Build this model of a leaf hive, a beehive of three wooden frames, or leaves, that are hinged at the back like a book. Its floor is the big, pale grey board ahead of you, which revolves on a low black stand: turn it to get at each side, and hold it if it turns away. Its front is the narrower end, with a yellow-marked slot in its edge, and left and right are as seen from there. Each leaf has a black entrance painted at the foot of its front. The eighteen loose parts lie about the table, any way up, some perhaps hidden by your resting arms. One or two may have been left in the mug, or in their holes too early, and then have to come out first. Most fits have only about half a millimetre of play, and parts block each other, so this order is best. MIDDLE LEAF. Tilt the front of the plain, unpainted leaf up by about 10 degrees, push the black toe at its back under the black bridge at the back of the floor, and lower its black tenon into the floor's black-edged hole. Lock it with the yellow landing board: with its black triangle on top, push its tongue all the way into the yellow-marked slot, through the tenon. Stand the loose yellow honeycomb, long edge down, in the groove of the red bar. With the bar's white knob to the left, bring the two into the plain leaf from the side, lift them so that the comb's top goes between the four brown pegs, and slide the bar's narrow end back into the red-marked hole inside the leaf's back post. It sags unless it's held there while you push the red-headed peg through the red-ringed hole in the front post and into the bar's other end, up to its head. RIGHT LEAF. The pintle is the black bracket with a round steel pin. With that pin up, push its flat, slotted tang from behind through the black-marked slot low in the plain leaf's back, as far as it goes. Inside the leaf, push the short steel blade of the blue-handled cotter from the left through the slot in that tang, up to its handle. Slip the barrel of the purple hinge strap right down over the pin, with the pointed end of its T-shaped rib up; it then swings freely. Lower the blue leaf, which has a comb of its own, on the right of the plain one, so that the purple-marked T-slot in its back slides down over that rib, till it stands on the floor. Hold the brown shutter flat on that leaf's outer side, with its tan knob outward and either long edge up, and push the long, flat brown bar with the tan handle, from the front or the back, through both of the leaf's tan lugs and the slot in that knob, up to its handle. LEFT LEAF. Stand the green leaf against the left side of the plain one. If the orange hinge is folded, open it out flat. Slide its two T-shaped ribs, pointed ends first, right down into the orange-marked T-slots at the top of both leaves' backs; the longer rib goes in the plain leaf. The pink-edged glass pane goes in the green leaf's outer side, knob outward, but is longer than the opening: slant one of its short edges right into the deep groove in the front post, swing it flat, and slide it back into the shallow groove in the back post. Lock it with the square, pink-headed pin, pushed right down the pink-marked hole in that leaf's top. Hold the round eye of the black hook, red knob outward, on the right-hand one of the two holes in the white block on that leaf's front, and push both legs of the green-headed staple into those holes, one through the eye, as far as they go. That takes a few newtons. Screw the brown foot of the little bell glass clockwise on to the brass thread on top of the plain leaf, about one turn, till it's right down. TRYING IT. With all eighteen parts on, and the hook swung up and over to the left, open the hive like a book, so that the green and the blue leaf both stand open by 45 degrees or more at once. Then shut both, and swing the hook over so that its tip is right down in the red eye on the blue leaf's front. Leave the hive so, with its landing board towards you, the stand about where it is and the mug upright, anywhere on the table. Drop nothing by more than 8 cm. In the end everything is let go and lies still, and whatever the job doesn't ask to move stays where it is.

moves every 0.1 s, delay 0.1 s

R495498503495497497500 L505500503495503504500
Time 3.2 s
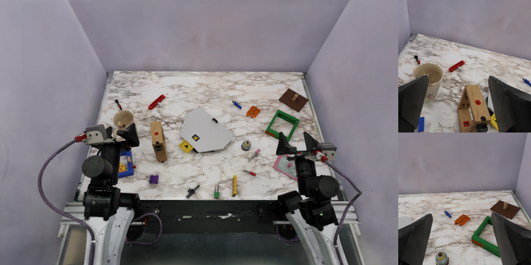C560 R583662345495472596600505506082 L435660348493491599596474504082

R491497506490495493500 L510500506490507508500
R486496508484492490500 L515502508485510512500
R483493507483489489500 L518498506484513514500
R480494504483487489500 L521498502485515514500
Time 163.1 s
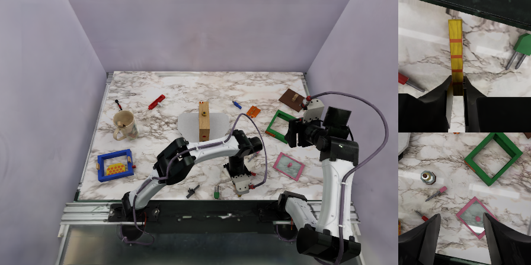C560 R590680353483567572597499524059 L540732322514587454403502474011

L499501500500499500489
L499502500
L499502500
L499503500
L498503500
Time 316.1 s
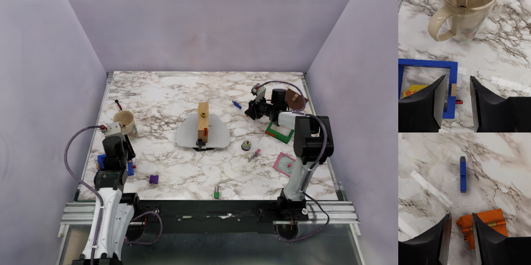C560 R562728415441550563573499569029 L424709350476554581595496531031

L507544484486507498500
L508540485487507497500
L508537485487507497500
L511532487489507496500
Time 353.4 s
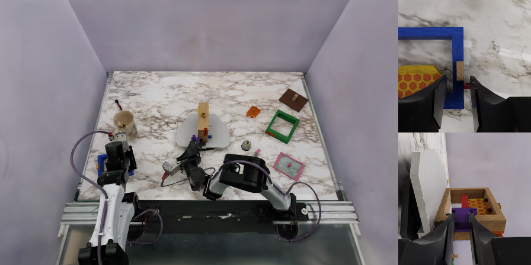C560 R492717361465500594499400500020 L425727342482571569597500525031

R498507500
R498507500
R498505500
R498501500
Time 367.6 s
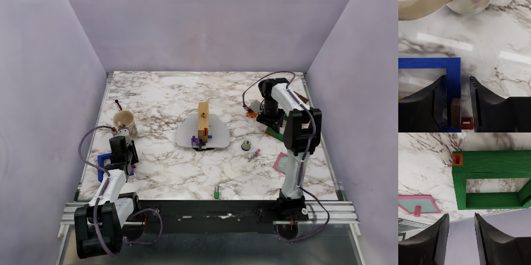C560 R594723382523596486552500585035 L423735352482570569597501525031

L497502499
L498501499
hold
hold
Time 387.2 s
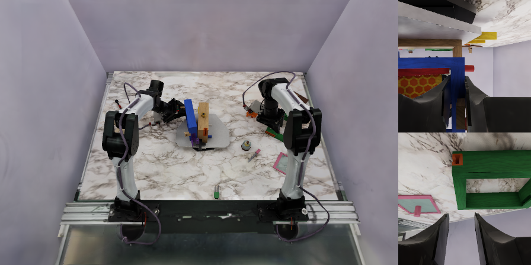C560 R594723382523596486552500585035 L490716399569571513482499598016

L499526500
L499527500
L499524499
L499522499
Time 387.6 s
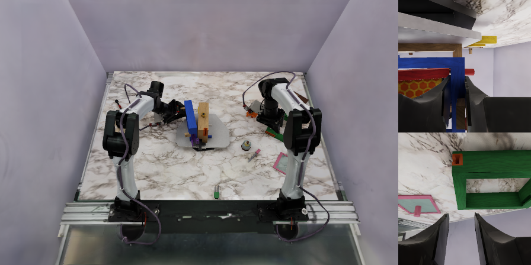C560 R594723382523596486552500585035 L490718399569571513482499598016

L499520499
L499519499
L499519499
L499519499
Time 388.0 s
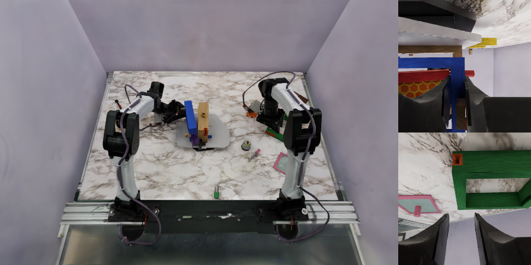C560 R594723382523596486552500585035 L490718399569571513482499598016

L499517500
L499511500
L499503500
hold
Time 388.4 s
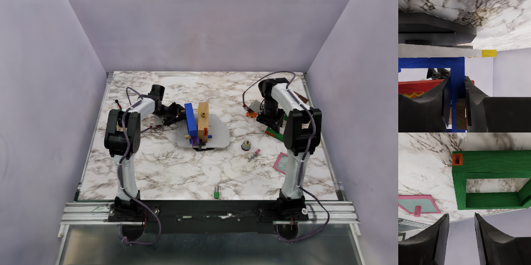C560 R594723382523596486552500585035 L490723399569572513482500598016

hold
L502499500500502500490
L504499500500504500490
L507499501500505500490
L508499502500507500490
L509499502500508500490
L510499502500508500490
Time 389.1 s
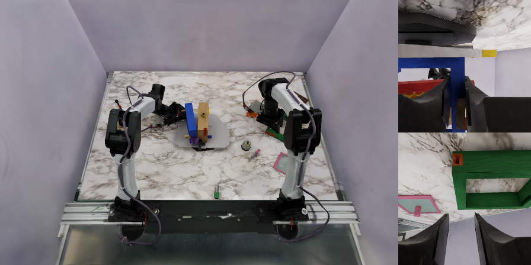C560 R594723382523596486552500585035 L491723400569571510486500599016

L511499501500508501490
L512499500500508501490
L512499500500508501490
L512499499500508500490
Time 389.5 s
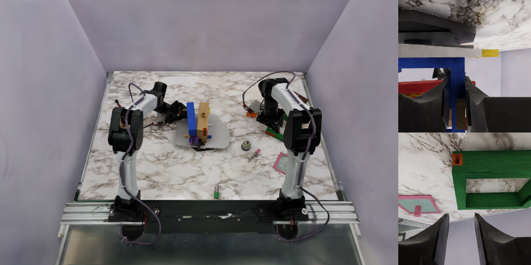C560 R594723382523596486552500585035 L493723400569572506491500600016

L512499499500508500490
L513499499500508500490
L513499499500509500490
L513499498500509500490
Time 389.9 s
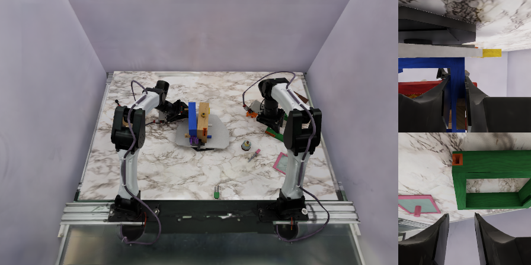C560 R594723382523596486552500585035 L495723401570572502497500600016

L511499498500507500490
L508499498500505500490
L507499498500504500490
L506499498500503500490
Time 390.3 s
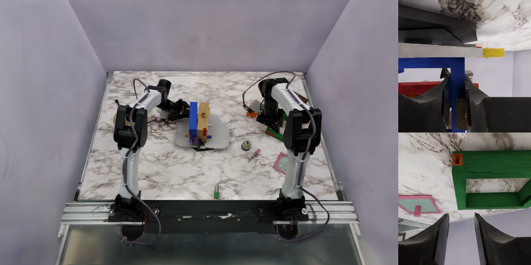C560 R594723382523596486552500585035 L496723401570572500501500600016

L506499498500503500490
L506499498
L505499498
L504499498
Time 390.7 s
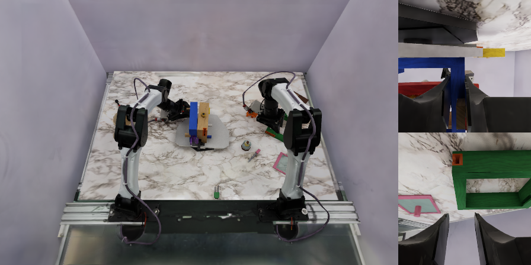C560 R594723382523596486552500585035 L497723401570572499502500600016

L503499498
L502499498
L502499498
hold
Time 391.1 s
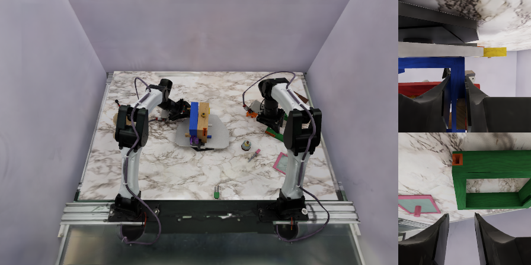C560 R594723382523596486552500585035 L497723400570572498503499600016

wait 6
L501500499
L503501499
L502500499
L502500499
L502500499
L502500499
L502500499
L502500499
L502501499
hold
hold
hold
hold
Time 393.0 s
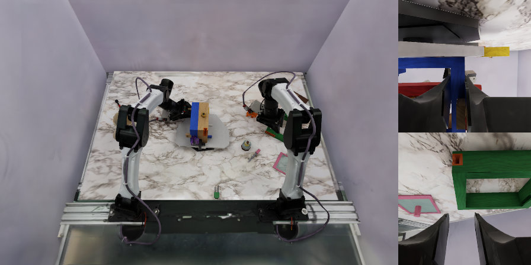C560 R594723382523596486552500585035 L498723400570572498504499600016

R501503500
R501506499
R502509499
R502512498
R502513498
R503513499
R503512500
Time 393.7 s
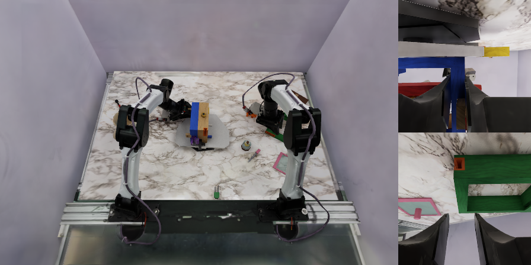C560 R594726381523596486552500585035 L498723400570572498504499600016

R503512500
R504512500
R504513499
R504513499
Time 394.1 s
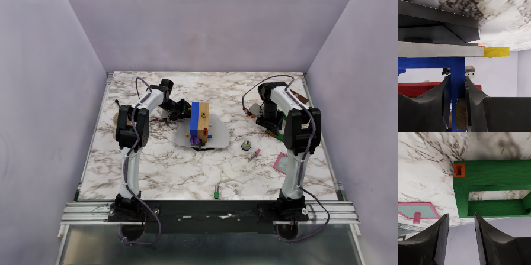C560 R594729381522596486553500585035 L498723400570572498504500600016

R504511499
R503511500
R504511500
R504513499
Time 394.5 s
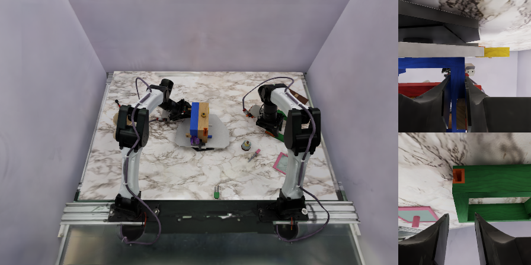C560 R595731381522597487553500585035 L498723400570572498503500600016

R504514498
R504515498
R504514499
R503511499
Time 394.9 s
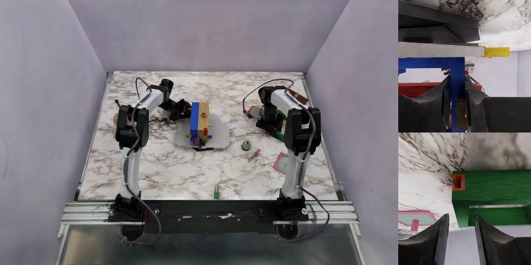C560 R595733381522597487553500585035 L498723400570572498503500600016

R503509500
R502507499
R502507498
R502507498
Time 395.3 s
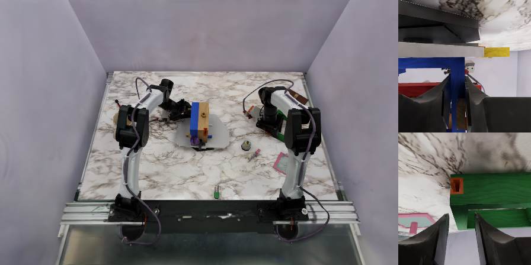C560 R595734381522597487553499585035 L498723400570572498503500600016

R502507498
R502506498
R502505498
R501504499
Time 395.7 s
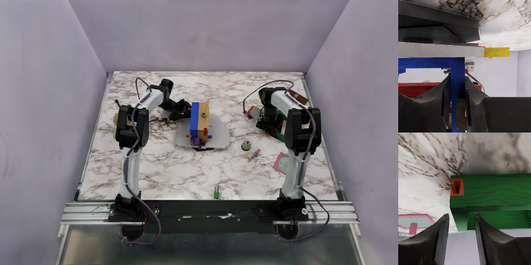C560 R596734381522597487553499585035 L498723400570572498503500600016

R500503499
R500502500
hold
hold
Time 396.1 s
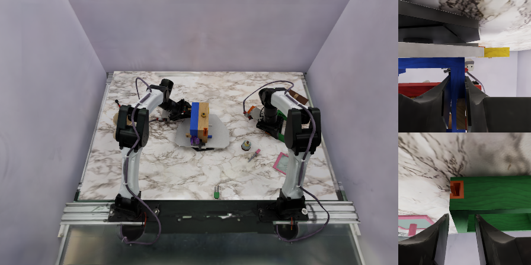C560 R596735381522597486553500585035 L498723400570572498503500600016

hold
hold
hold
R500499500500501500464
R500499500500501500464
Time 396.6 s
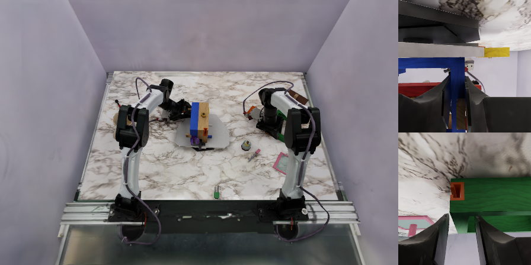C560 R596735381522597486553500585023 L498723400570572498503500600016

R500499500500501500477
R500499500500501500485
R500499501500501500485
R500499501500501500485
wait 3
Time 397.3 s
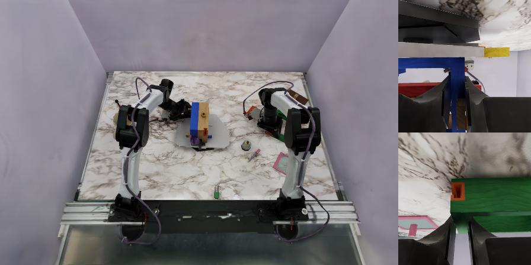C560 R596735380522597486553500585016 L498723400570572498503500600016

hold
hold
hold
hold
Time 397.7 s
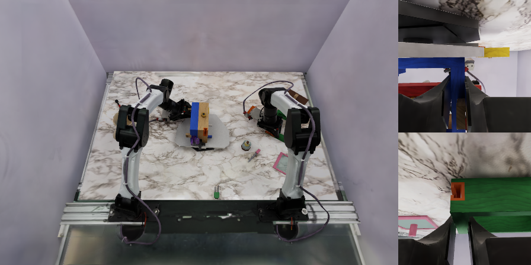C560 R596735381522597486553501585016 L498723400570572498503500600016

L500500500500500500517
L500500500500500500517
L500500500500500500515
L497499502
L492498504
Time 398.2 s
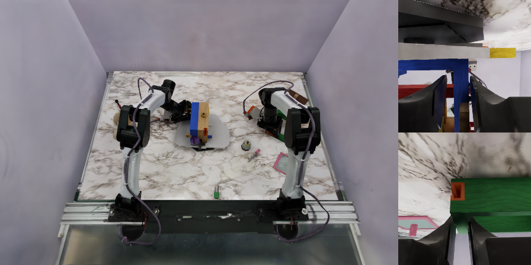C560 R596735381522597486553501585016 L500723399570572497505500600031

L492499505
L493498504
R500493499 L489493503
R500486499 L484487503
R500475499 L479480502
R500465500 L477472502
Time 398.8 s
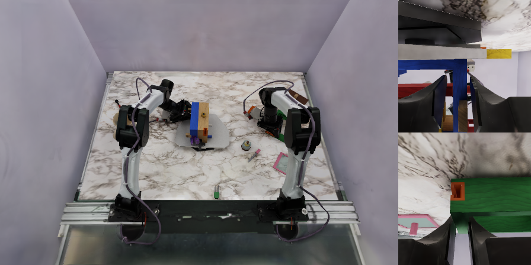C560 R596734380521597485553502585016 L496723400569572497503502600031

R494456499502500501490 L481467502505502500500
R488451497504500503490 L485466501507503500500
R477457500508500508490 L488467499510503500500
R468462504513500512490 L489463500512503500500
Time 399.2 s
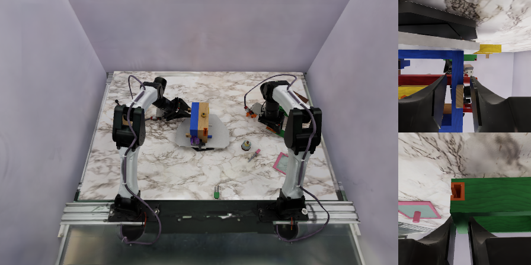C560 R594726381519597485555503584016 L491720400569573497502503600031

R459469511518499516490 L484453502518503501500
R454475517522499518490 L478448502521503502500
R453481522524498520490 L474447498525505504500
R453486524524498521490 L471450493527507506500
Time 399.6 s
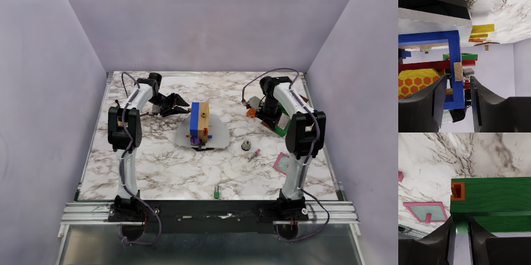C560 R584719384505600497555500584016 L486709402569572507503487599031

R453487526524497522490 L471456487528509509500
R452486528525496522490 L471459485528510510500
R451482528526494523490 L473464483529511511500
R450477529527493523490 L474466483529512512500
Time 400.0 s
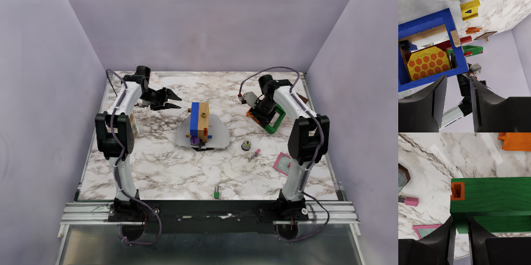C560 R574720388487598512555497584016 L478697399566573519511466593031

R449472529528492524490 L475470482529513514500
R448468529528491524490 L475471483529513514500
R448466526528490524490 L475475481529513515500
R448463525529489524490 L475477481528514516500
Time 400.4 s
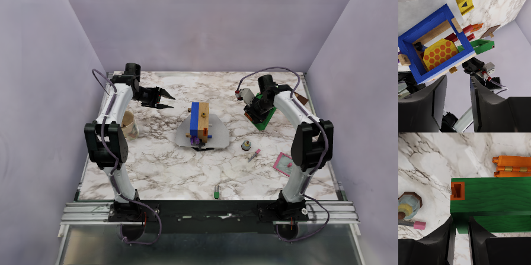C560 R563717392468591526552493585016 L471690393561574529524448582031

R448460521529487524490 L476478481529514517500
R448456519529486525490 L477478483529514518500
R448453515529485525490 L476482481528514519500
R448452511528484526490 L475482482528514519500
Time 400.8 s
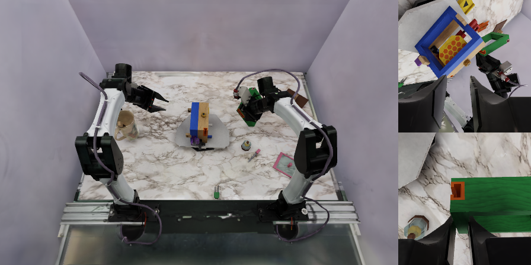C560 R552713394450579536547489588016 L465684386556574538540436566031

R449450505528482525490 L475483483527514520500
R449448501528481525490 L475485483527514521500
R450448494528480525490 L476486483526514522500
R451448488527479526490 L476488482526514522500
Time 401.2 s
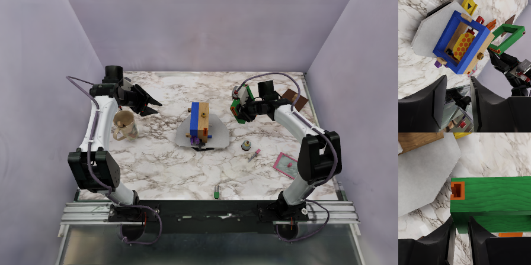C560 R542708392433563539539486591016 L459680379550573547557432546031

R453452480525477526490 L475489483525514523500
R456456475523476525490 L475490484525513523500
R460464468518475524490 L475491485524513524500
R463472461515475523490 L476492486522512524500
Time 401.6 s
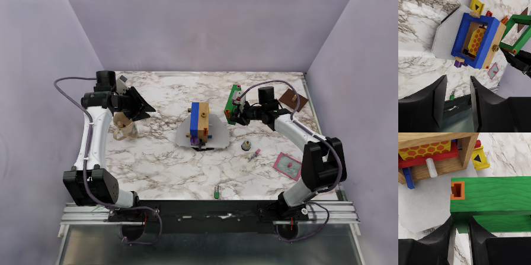C560 R533705385417546532529485595016 L453678372544572554572436527031

R470473468513478519490 L480493492519510520500
R476483468507481516490 L480494492518509520500
R481491470502483514490 L479496491517509521500
R485495473502486512490 L480496493515508519500
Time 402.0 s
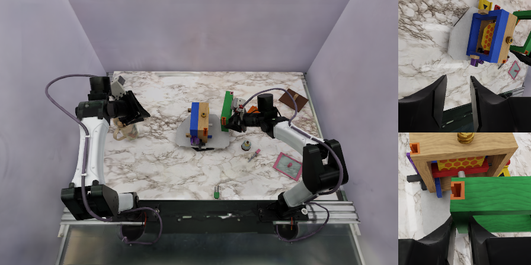C560 R528706377409535520518491598016 L449677367538571560583445512031

R487503470498487510490 L478493492517509521500
R488505471496487510490 L477493490518509523500
R485503477499489509490 L474496485518510525500
R482503483501490508490 L473495484519510527500
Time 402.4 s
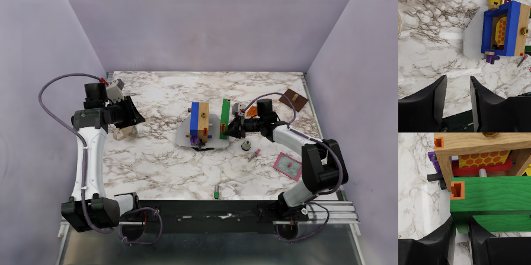C560 R527710370406533511512502599016 L445677362532569565591459500031

R480500489504492507490 L471496484518510529500
R479497492506493507490 L472500485516510529500
R483498492505493506490 L477500491512508524500
R487497492505494505490 L479503494509506520500
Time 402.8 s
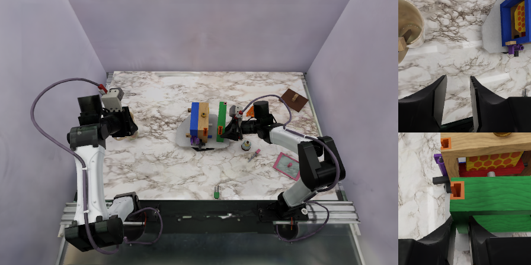C560 R524712369405530509510502599016 L439677355523566571597480487031

R491497492504495504490 L481504496506504516500
R492497491504495504490 L483507496505503514500
R492497491504495504490 L485504496505502512500
R492497491504495504490 L487502497505502511500
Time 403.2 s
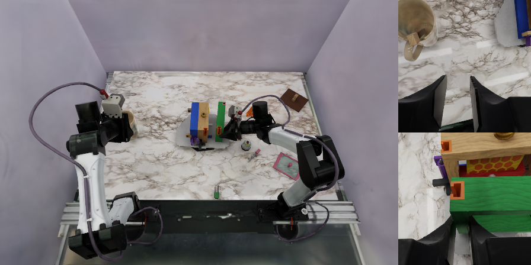C560 R523712369405530509510502600016 L435680352519567572598489483031

R493496492504495504490 L487501498504501510500
R495495494503496503490 L487502498504501510500
R497495497502497503490 L488503497503501510500
R499495500502499502490 L489502497503500509500
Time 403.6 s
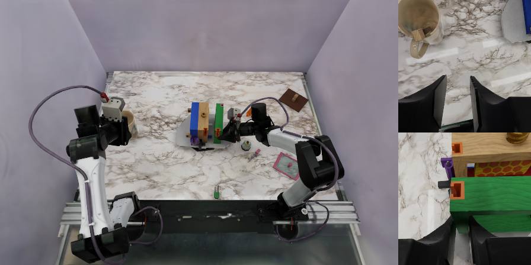C560 R521712366404527505506501600016 L434681350517567572598495482031

R500496502 L491499499503500507500
R500497503 L492499501503500506500
R500497503 L493499502502500505500
R501498503 L493499502502500505500
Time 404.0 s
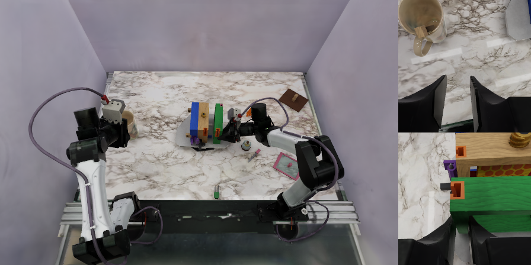C560 R521711366404526505505500600016 L433681349515567573598497482031

R501499502 L494498503502500505500
R501499502 L494498503502500504500
R501499502 L496498503502500503500
R501499502 L497498503
